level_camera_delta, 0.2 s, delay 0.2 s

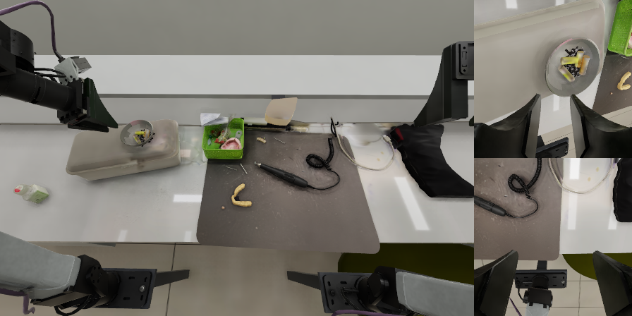R 357 248 215, 2 88 48, 100 -1 -2, 87. L -344 386 320, 38 85 37, 91 -41 0, 34. Camera 558, -1 87 49, 100 1 0

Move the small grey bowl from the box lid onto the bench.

R500500500 L504508501498501498499
